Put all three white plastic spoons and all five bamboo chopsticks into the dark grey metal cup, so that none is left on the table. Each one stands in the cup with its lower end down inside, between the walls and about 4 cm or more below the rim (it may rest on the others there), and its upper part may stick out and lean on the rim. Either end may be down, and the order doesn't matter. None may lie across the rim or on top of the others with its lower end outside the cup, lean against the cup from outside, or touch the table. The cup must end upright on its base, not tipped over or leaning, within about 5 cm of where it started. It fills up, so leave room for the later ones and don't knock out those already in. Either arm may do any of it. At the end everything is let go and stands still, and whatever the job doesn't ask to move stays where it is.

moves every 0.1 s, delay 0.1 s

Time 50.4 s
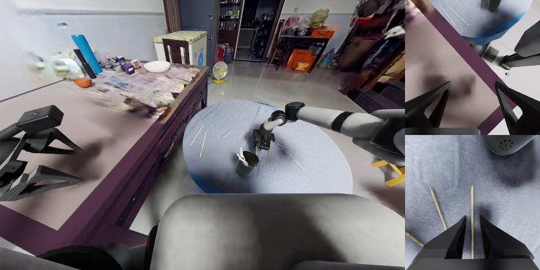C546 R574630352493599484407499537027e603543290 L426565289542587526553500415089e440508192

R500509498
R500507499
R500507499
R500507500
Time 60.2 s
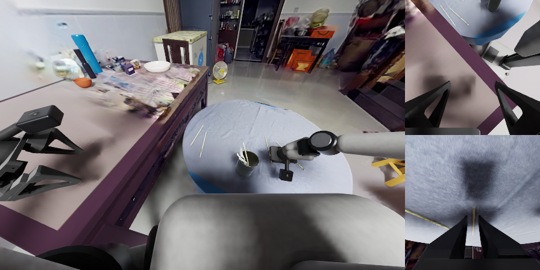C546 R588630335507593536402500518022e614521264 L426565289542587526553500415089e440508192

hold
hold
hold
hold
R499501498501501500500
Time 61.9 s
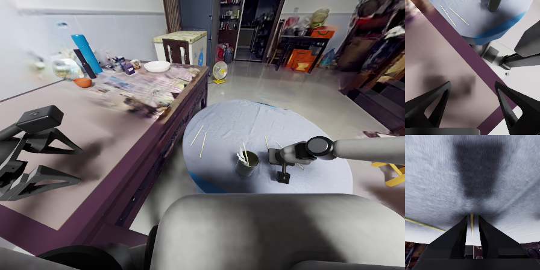C546 R587633335507592539402499519022e614522264 L426565289542587526553500415089e440508192

hold
R500500499
hold
R500500499
hold
R500500498500500500478
R500501498500500500478
R500500499500500500490
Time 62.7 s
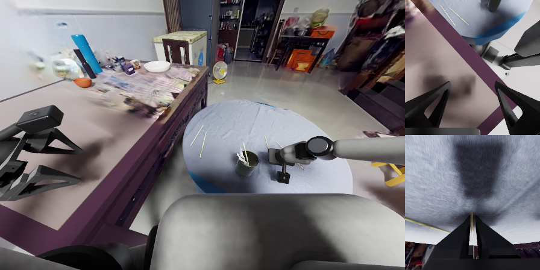C546 R587633335507592539402499519007e614522264 L426565289542587526553500415089e440508192

hold
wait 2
R500489499
R500478499
R501466501
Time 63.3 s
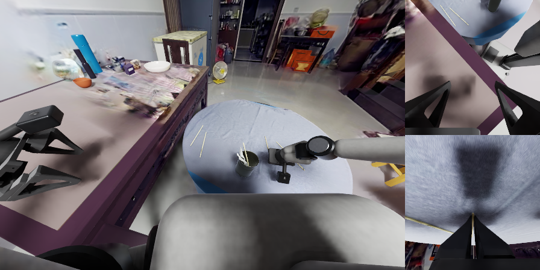C546 R586631335507592538402499519004e614521263 L426565289542587526553500415089e440508192

R502460501
R502473502
R502487504
hold
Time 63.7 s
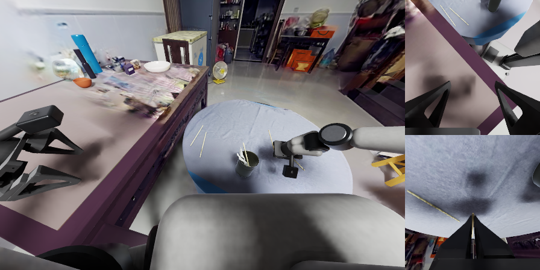C546 R587619335507592539402500519004e614515257 L426565289542587526553500415089e440508192

hold
hold
R493486497495506501497
R487471496491511502497
R476449501488516505497
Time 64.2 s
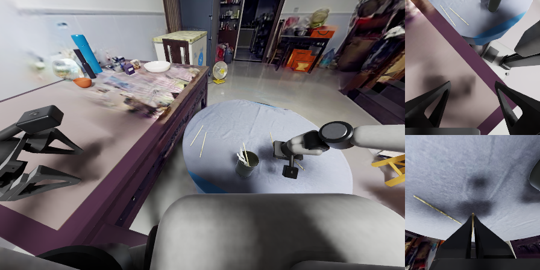C546 R586617332508594532403500525003e613514257 L426565289542587526553500415089e440508192

R474439502485522506497
R470442498484524509497
R468447496484523511497
R471453497484525512497
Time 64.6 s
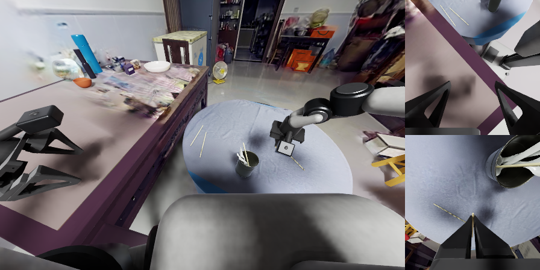C546 R575595331504600507415499553003e612508256 L426565289542587526553500415089e440508192

R473456498485526512497
R473458498487526514497
R472459498488526516497
R474463498490526517497
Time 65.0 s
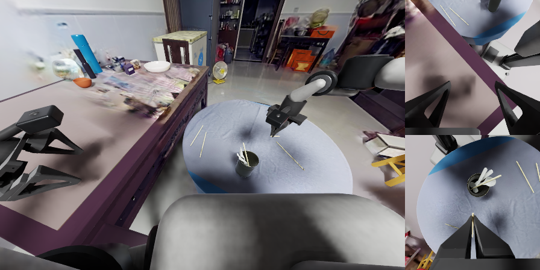C546 R562578328482598487440500580003e611505256 L426565289542587526553500415089e440508192

R476466498491526517497
R476469498493526518497
R474470499495526520497
R475474499497526520497
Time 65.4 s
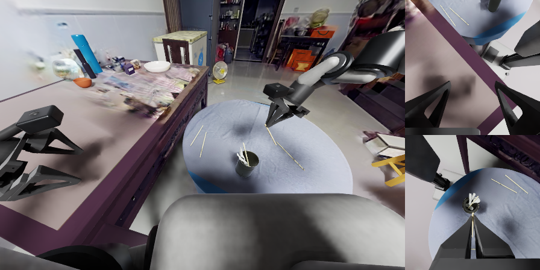C546 R551565327453587486472501596003e610503251 L426565289542587526553500415089e440508192

R477478499498527520497
R479486497500527520497
R481493497501526520497
R486509497501521515497
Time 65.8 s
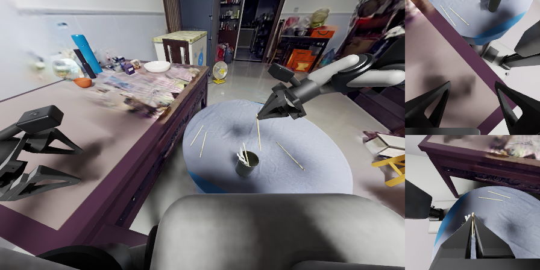C546 R541557326427568506508499600004e610502242 L426565289542587526553500415089e440508192

R489521498502516511497
R497533497501508506497
R504538497500503502497
R511540499
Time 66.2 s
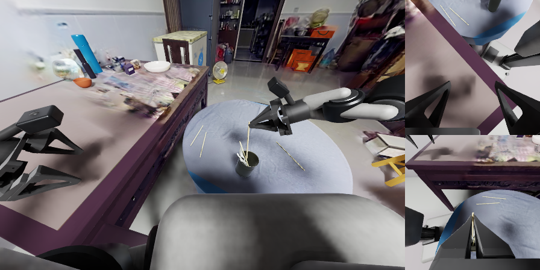C546 R537566325421558521525500597004e611504239 L426565289542587526553500415089e440508192

R512542499
R509535499
R507530499
R504516500500500500520
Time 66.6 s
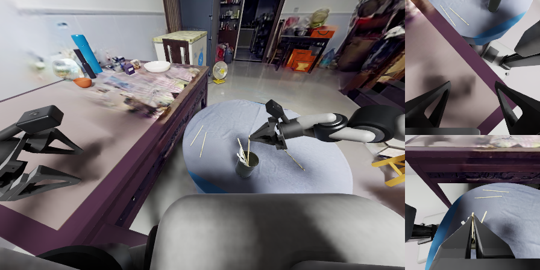C546 R541580324421558522526500596003e612507243 L426565289542587526553500415089e440508192

R502507500500500500520
R501501501501500500516
R501501501
R502502501
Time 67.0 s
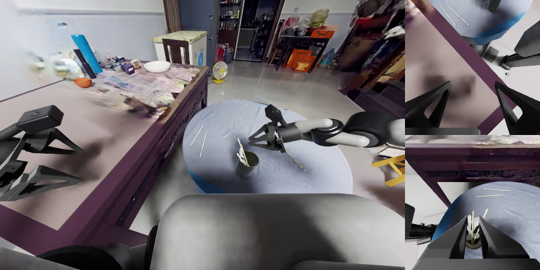C546 R542582324421557521526500596021e613508244 L426565289542587526553500415089e440508192

R502502501
R501501501
hold
hold
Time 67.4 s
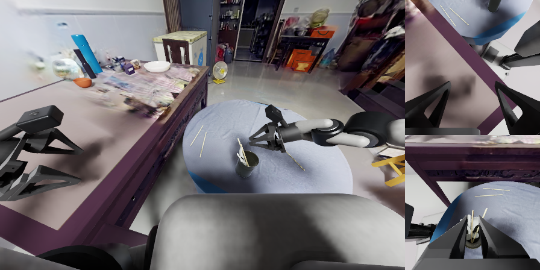C546 R542583324421558522527500596021e613508244 L426565289542587526553500415089e440508192

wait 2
R512491497499495496500
R524483493498491492500
R522480499499483484500
R511482505499477479500
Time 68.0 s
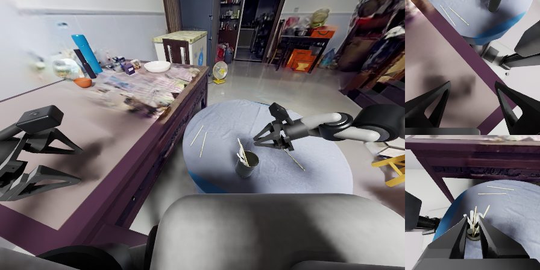C546 R547580322424564512517501599021e612507243 L426565289542587526553500415089e440508192

R489489508500472477500
R477496510502471477500
R468504512504471478500
R464508514506472479500
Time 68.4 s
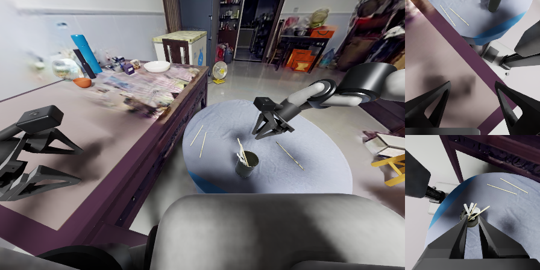C546 R543577325448585490479499598021e610506255 L426565289542587526553500415089e440508192

R460512515508472480500
R458515516510472480500
R455520517512472481500
R452524517514472482500
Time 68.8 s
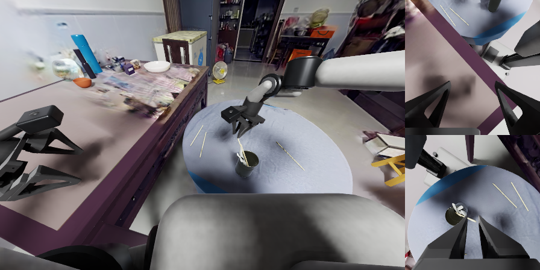C546 R529583332480597488443499582021e601508277 L426565289542587526553500415089e440508192

R452533515515472484500
R452538516516472485500
R452545516518473487500
R452553514518472490500
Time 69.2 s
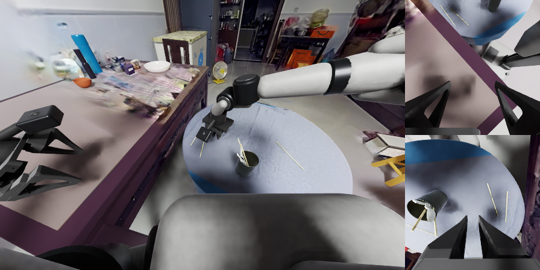C546 R511596341505599509416499554021e584514296 L426565289542587526553500415089e440508192

R460561508516475493500
R468563508515478495500
R480557503509487497500
R487549501505493499500
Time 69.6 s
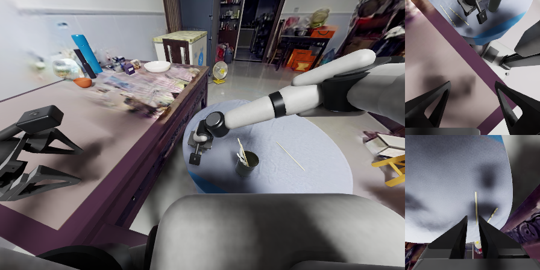C546 R498620345508594534403500523021e569525305 L426565289542587526553500415089e440508192

R493526500502498500500
R498509500
R499499502
R499498503
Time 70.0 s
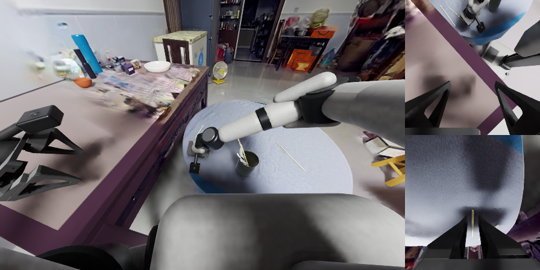C546 R496631344508593536402501519021e564532308 L426565289542587526553500415089e440508192

R500498503
R500498503
R499498502
R499498502
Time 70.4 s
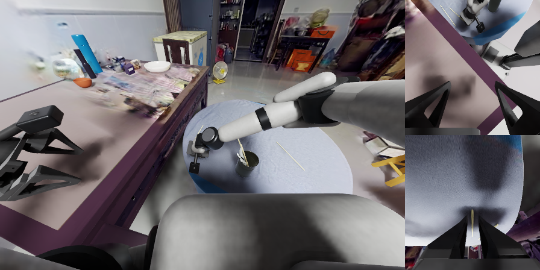C546 R496631345508593536402500519021e564532308 L426565289542587526553500415089e440508192

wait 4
R501501500
R502503500
R502504500
R502505499
R501506499
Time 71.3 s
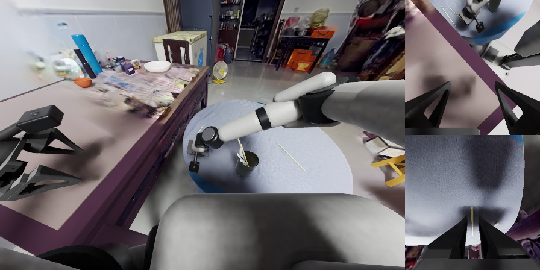C546 R496630346508593537402500520021e564532308 L426565289542587526553500415089e440508192

R500507498
R501506498
R500507497
R501508498
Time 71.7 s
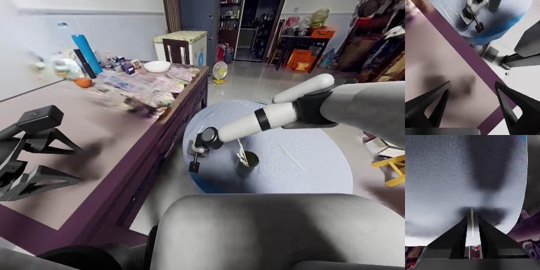C546 R496631346508593537402500521021e564533308 L426565289542587526553500415089e440508192

R500507498
R500507497
R500508497
R500500500500500500500
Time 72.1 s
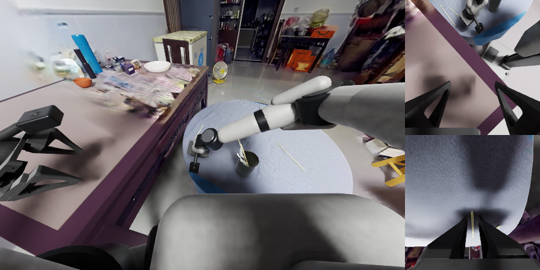C546 R496633346508593537402500521021e564534308 L426565289542587526553500415089e440508192

hold
hold
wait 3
R500501499500500500478
R499500499500500500478
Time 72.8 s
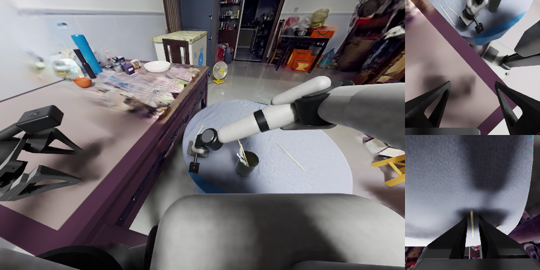C546 R496633346508593537402500521016e564534308 L426565289542587526553500415089e440508192

R500500500500500500490
hold
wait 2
R500489500
R500478500
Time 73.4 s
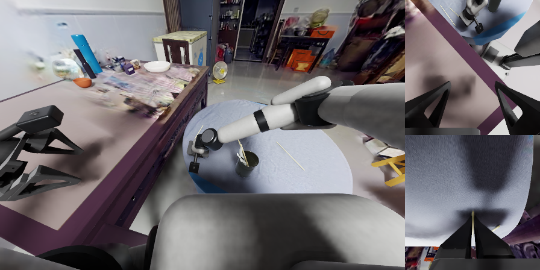C546 R496633346508593537402500521003e564533308 L426565289542587526553500415089e440508192

R500465500
R500458502
R501474501
R502491501
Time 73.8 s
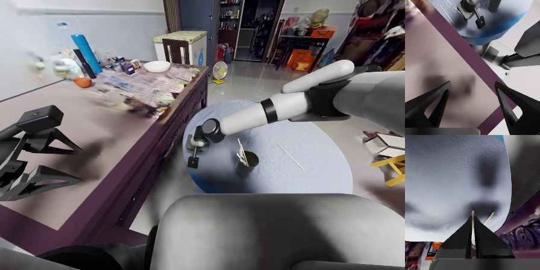C546 R496620346508592538402499521003e566527307 L426565289542587526553500415089e440508192

R502502497
R502502497
R502502498
R502502497
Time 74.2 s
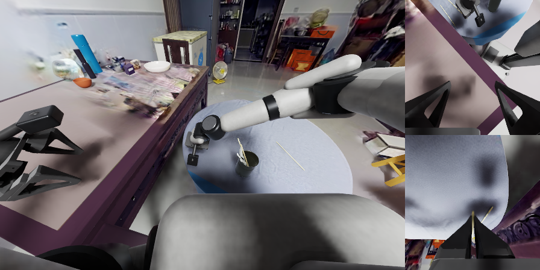C546 R496618347508592538402499521003e567525306 L426565289542587526553500415089e440508192

R501502498
R501502499
hold
hold
hold
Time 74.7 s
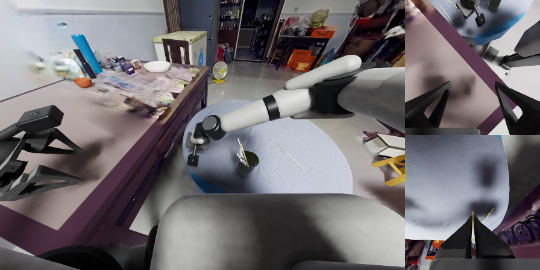C546 R496619346508592537402500521003e568525306 L426565289542587526553500415089e440508192

R510487494
R520474488
R531456486500504500497
R537446487499510501497
R537439487492518504497
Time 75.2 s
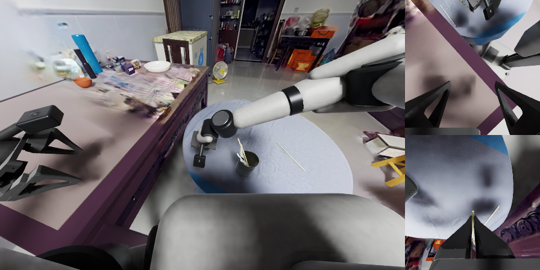C546 R505609339509594533403501524003e576517301 L426565289542587526553500415089e440508192

R536436489486523507497
R533443490483524509497
R530451488482524511497
R525457489482524514497
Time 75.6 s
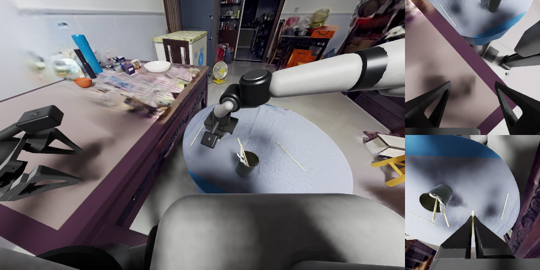C546 R518586333506599510415500552004e591507287 L426565289542587526553500415089e440508192

R523460490483525515497
R522465491484525517497
R519467492485524518497
R518471494487525520497
